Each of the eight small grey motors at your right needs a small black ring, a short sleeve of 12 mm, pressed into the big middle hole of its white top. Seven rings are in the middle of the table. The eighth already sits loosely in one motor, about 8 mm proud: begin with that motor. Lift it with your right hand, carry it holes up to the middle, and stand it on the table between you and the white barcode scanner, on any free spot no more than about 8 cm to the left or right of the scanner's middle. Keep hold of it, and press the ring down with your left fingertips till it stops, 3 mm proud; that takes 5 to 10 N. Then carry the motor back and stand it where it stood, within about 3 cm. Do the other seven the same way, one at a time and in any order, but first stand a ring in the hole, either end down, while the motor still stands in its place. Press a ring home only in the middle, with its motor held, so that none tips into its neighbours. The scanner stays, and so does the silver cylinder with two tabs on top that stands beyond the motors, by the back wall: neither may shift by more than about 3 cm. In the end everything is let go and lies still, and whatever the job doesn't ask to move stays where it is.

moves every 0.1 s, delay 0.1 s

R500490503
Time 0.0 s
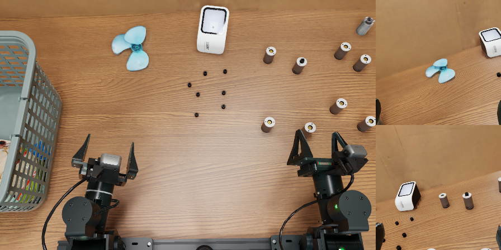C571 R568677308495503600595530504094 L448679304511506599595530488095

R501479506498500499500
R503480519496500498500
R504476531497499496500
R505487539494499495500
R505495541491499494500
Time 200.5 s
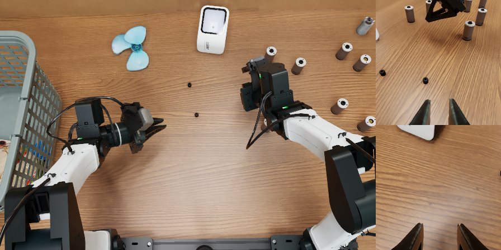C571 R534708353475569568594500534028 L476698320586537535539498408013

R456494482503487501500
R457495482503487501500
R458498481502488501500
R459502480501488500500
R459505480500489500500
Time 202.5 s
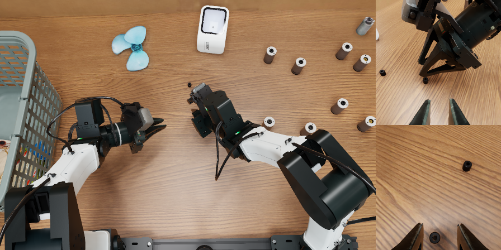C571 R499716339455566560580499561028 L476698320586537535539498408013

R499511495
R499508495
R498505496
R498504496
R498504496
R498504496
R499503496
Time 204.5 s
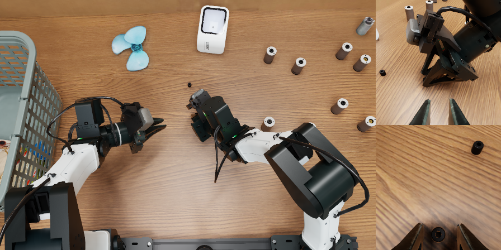C571 R499724338455567559579499561028 L476698320586537535539498408013

R499500499499499500479
R499500500499499500479
R499500500499499500491
hold
hold
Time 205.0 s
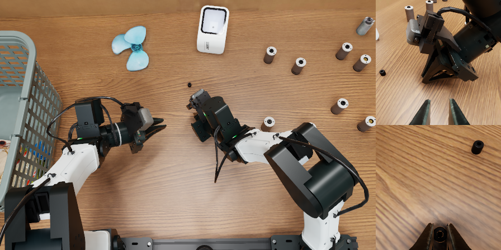C571 R499724338455567559579499561011 L476698320586537535539498408013

hold
R499484500
R500469500500501500490
R506455500502504501490
R510443505505507504504
R518440509508510505500
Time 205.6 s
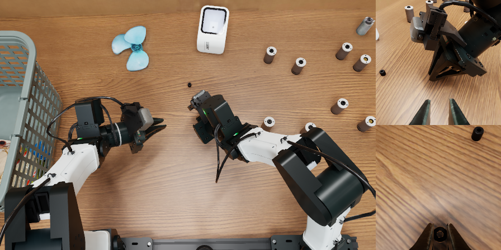C571 R501721335459573554579500561011 L476698320586537535539498408013

R527446510508512505490
R537459507506513503490
R546471504504514502504
R548477502504515501500
R547478501504515501490
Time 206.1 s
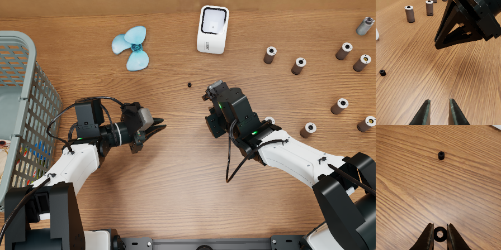C571 R510707335462570561585501553011 L476698320586537535539498408013

R548480501504515501490
R548481501504515501504
R549484500504516501500
R549485499504516501500
R549487499504516500490
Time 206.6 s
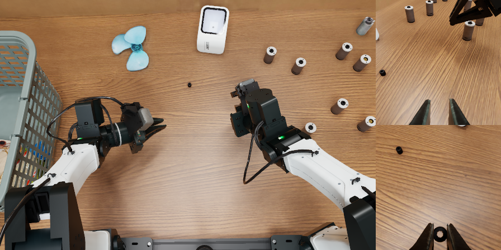C571 R529702334474569567593501536011 L476698320586537535539498408013

R549488499504516500490
R549489498504516500490
R550489498504516500490
R550489497504516500504
R549489497504516499490
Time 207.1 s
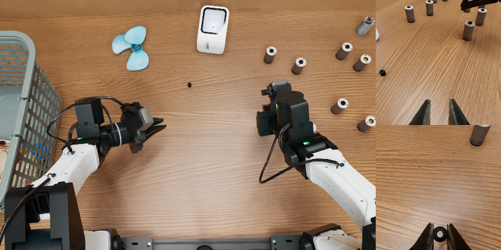C571 R546701334485569571598501520011 L476698320586537535539498408013

R548490496503516499500
R548490496503516499490
R549491496503516499490
R549491496504515499490
R548491495503515499490
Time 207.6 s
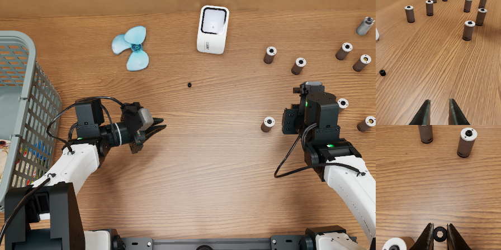C571 R564699333500568573600500500011 L476698320586537535539498408013

R547491494503514499490
R545491495503513499490
R545490495504512499490
R544490495503511499490
R543490496503510498490
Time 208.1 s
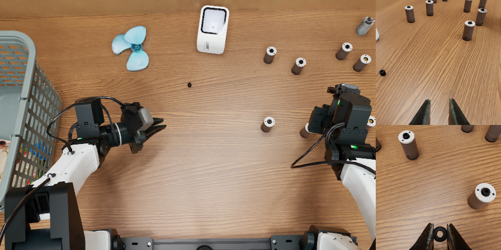C571 R585698330517568571597500477011 L476698320586537535539498408013

R543490498503510498490
R544489500504510498490
R545489502504509497490
R546486505505509497490
R543487506506507496490
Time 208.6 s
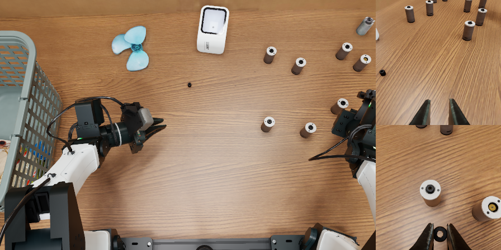C571 R603701327528570566592500461011 L476698320586537535539498408013

R540489506505506496490
R531491506504505497490
R526490507505504497490
R522491508505503496490
R520494507505503496490
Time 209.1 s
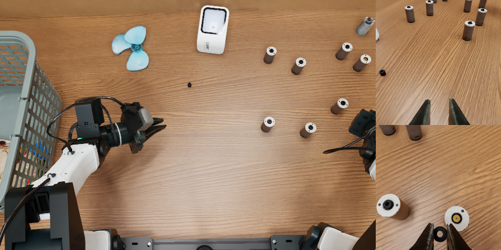C571 R614703326534570563588501452011 L476698320586537535539498408013

R515497507504502496490
R511499505504501497490
R508501503503501497504
R506501501502501498490
R504504498
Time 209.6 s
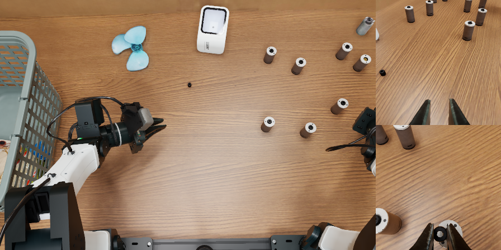C571 R618704329536567565587501451011 L476698320586537535539498408013

R504506498
R504507497
R503509497
R503506497
R503503497
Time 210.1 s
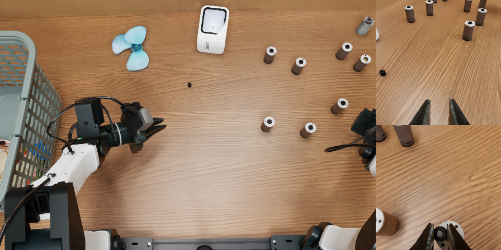C571 R618706329536566565587501451011 L476698320586537535539498408013

R503499497
R504498498
R503499498
R502498499
R501499499
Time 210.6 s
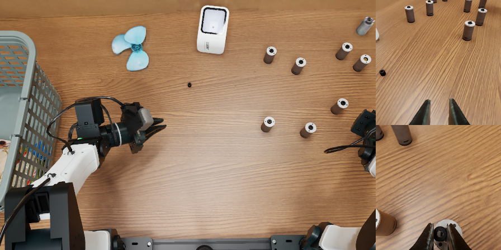C571 R618708328537566565587501450011 L476698320586537535539498408013

R501498499
R501498500
R501497500
R500497501
R500498501
R500498501
R500498501
R500498501
R500498501
R502500500
R504503499500501500490
R504505498
R503508498498501501490
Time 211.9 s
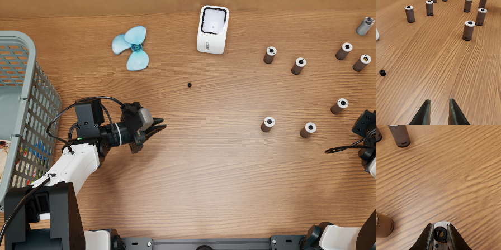C571 R620707328538565566587500450011 L476698320586537535539498408013

R503512497497501501490
R502512498497501501490
R501512498497501502490
R500510498497501502490
R500509498497500502490
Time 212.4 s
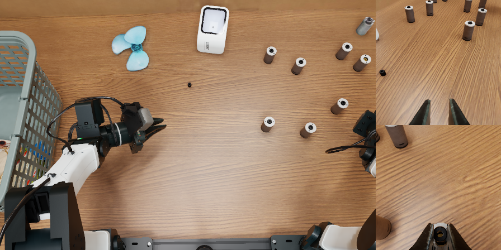C571 R620707328538565566586500450011 L476698320586537535539498408013

R500510498497500502490
R500509498497501501490
R500507499
R500504499
R501502500
hold
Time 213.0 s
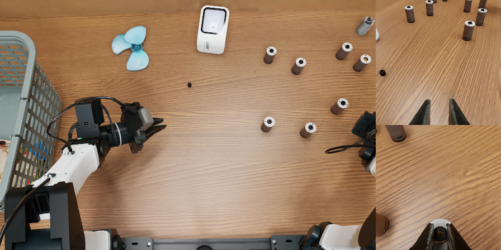C571 R620710328538567564586500449011 L476698320586537535539498408013

hold
hold
R501498501
hold
R501498501
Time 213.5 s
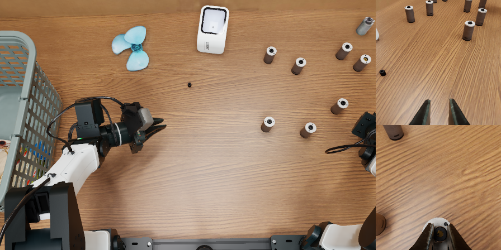C571 R620710327538567563586499449011 L476698320586537535539498408013

R501498501
R500498501
R500498501
R499500502501499500490
R498501502
R498502502500499501490
R499504502
R499503502
R499501502
R499500503
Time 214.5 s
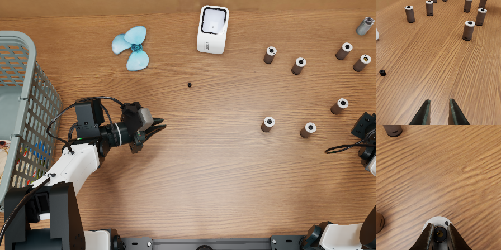C571 R620711327538568562586499449011 L476698320586537535539498408013

R499499503
R499499503
R499499503
R499499502
R499499502
R499499502
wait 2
R500499501500500500537
R500499501500500500537
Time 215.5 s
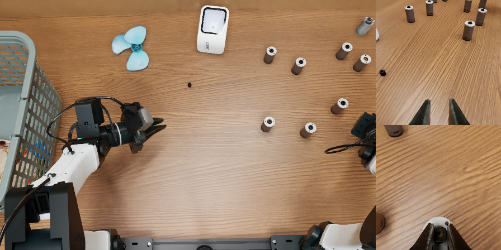C571 R620711327538568563586500449017 L476698320586537535539498408013

R500499501500500500524
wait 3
R499505499
R499509499
R499512499
R498514497
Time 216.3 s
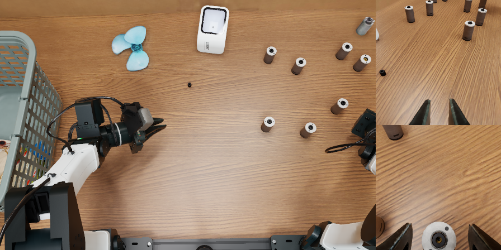C571 R621711328538567563586500449047 L476698320586537535539498408013

R497514495499500501500
R496515494
R495517492
R494520489497500502500
R493518489497500502500
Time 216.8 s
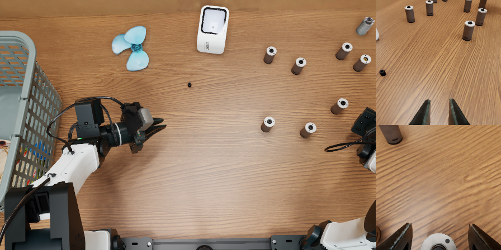C571 R622713330539565565586500449047 L476698320586537535539498408013

R493516489497500502500
R494513489497500502500
R494513489497500502500
R494512489497500502500
R494512489497500502500
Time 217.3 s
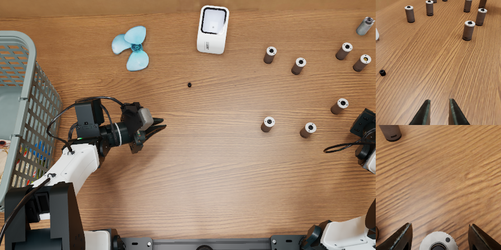C571 R622715330539565565586500449047 L476698320586537535539498408013

R495509492
R498505496
R499502498
R499501499
R500501499
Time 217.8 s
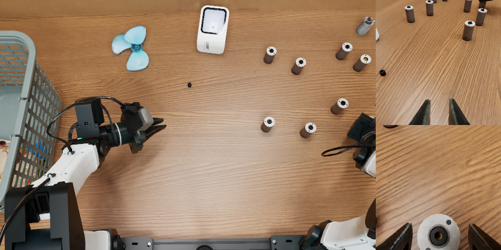C571 R620717328538567563586500449047 L476698320586537535539498408013

hold
hold
R500500500500500500471
R500500500500500500471
R501500500500500500486
R501500500500500500489
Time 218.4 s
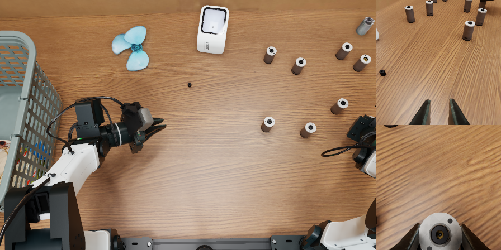C571 R620717327538567564586500449030 L476698320586537535539498408013

R501500500500500500489
R500500500500500500489
R500485500
R500470499
R496455501501496499490
R496442508505491497490
R501441516508491494490
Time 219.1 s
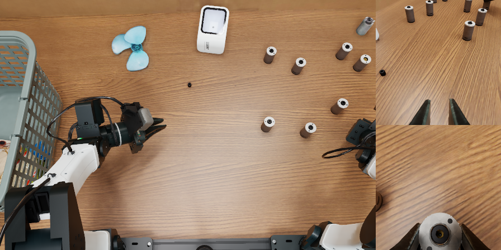C571 R617717323534574558586500449030 L476698320586537535539498408013

R494441518509488493490
R485447513507487494490
R475451511507485495490
R470450514508483495490
R465455514508481495490
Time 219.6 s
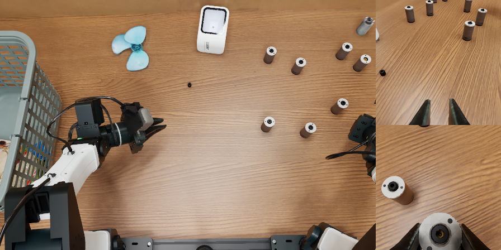C571 R610703323525573564593501462030 L476698320586537535539498408013

R463459513508481495490
R460464512508481496490
R459469510507481496490
R458474507506480497490
R457478505505480497490
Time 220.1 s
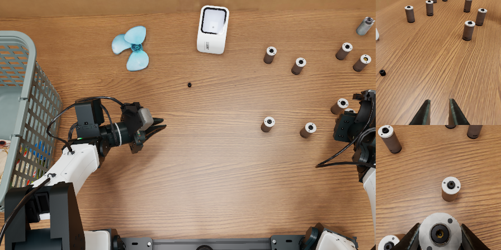C571 R594696325510570570599501485030 L476698320586537535539498408013

R456481504505480498490
R455483503505479498490
R455486501504479498490
R454489499503479498490
R454490499503479499490
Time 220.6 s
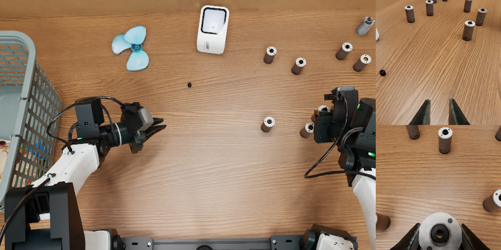C571 R577693326491569572599501511030 L476698320586537535539498408013

R454490498504480499490
R454490498504480499490
R454490498504480499490
R455491498503480499490
R455491498503480500490
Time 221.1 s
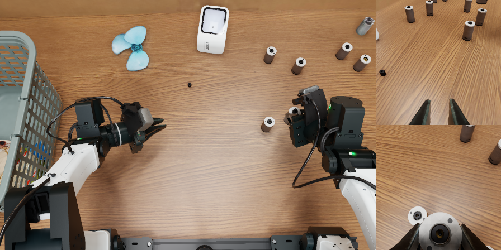C571 R561693325475569568594501534030 L476698320586537535539498408013

R455491500503480500490
R455489502504480500490
R454487504505480500490
R453484507507480501490
R453484509508481502490 L512502502500505500493
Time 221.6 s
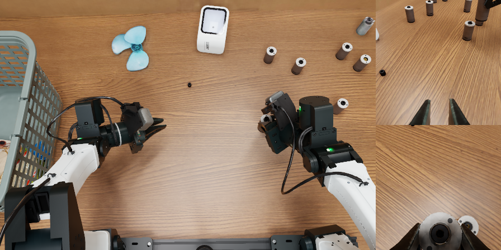C571 R542697322458572556581502559030 L476698320586537535539498408013

R454487508507481502490 L523504503499510500493
R455491507506482502490 L533505505500516500500
R455494507506482502490 L537503505501520500500
R457499506506483502490 L538502506503522499500
R459504506506483502490 L538502506505523499500
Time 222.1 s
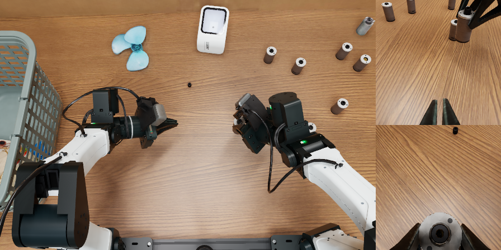C571 R525701322446571545566502575030 L485701321590539519524492403003

R467507506505485502490 L532502504506519498500
R474508506505486502490 L526501503507516498500
R481504507506488502490 L521500502506512498500
R485501506506490503490 L520501502506510498500
R488501505505491503490 L518503500504507498500
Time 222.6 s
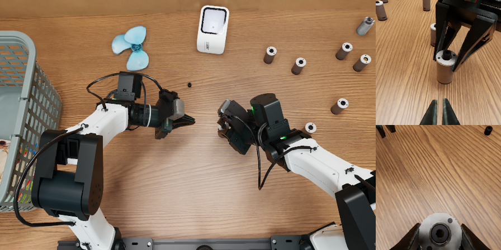C571 R517710322439570537554501584030 L496702323592538501503494400003

R490504503504493502490 L518505499502505498500
R493507501503495501490 L516506500502504498500
R495506500502496501490 L514506499
R496506498501496501490 L512507498
R496503498501497501490 L509505498
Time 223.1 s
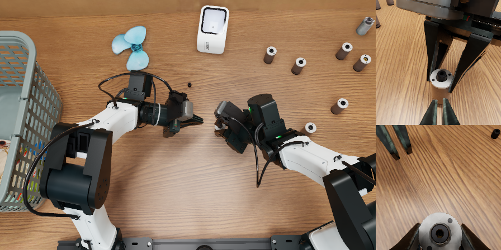C571 R515714324437568537550500587030 L501704324593537498498500400003

R496503499501497501490 L508506496496500500500
R496503499501497501490 L509508496496500500500
R497505499501497501490 L509510494496501500500
R497505498501498501490 L509513492495501501500
R497502499 L506512492495500501500
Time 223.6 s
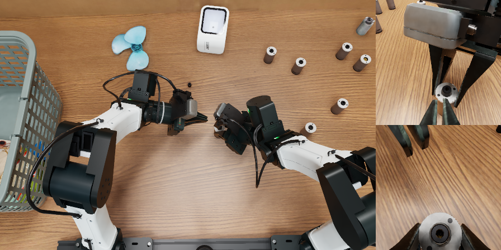C571 R515717324437569536549500587030 L504704326593536498498501400003

R498502498 L504511492495500501500
R498501497 L502510492495500502500
R499501497 L502510493496500502500
R499501497 L502510493496500502500
R499502497 L502510493496500502500
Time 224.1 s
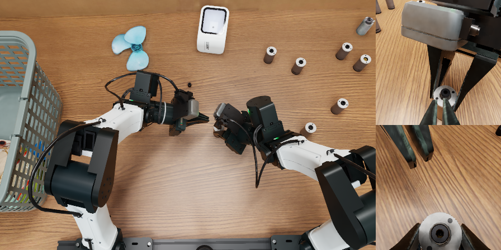C571 R514717324436567537549499587030 L505705325593536498498500400003

R499502497 L501509494497500501500
R499502497 L500506497
R499501497 L500503499
R499501498
R499501498
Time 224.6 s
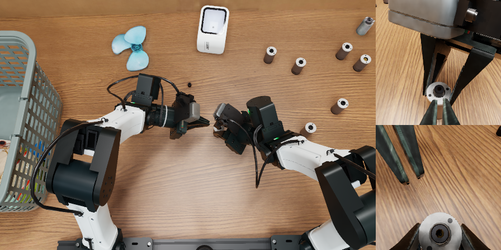C571 R514717324436567536549499587030 L505707324593537497498497400003

R499501498
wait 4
R501501499 L511500499
R501501500 L522501499
L527507497
L524513497495499502500
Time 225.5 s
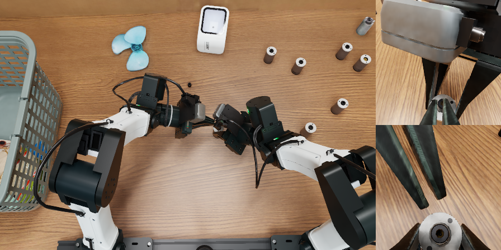C571 R514717324435567536548499588030 L510707324594535497496502400003

L513512499494498502500
L504507500495497502500
L499502502497498501500
L499501502
L499500502
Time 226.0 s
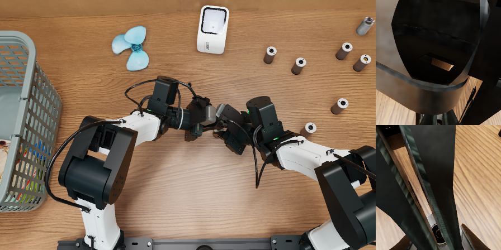C571 R514717324435567536548499588030 L515710323593536496497497400003

L499500502
L499504502
L499508502
L498511502
L498513501
L497515500
L495517500499498503500
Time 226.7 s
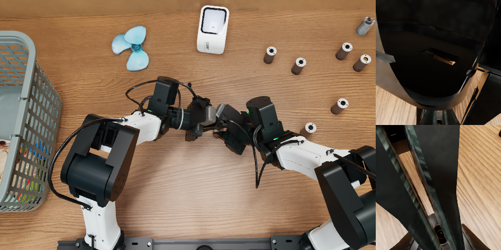C571 R514717324435567536548499588030 L516711323594534495496498400003

L495516500498498503500
L495515499498498503500
L495515499498498504500
L495515499498498504500
L495515499498498504500
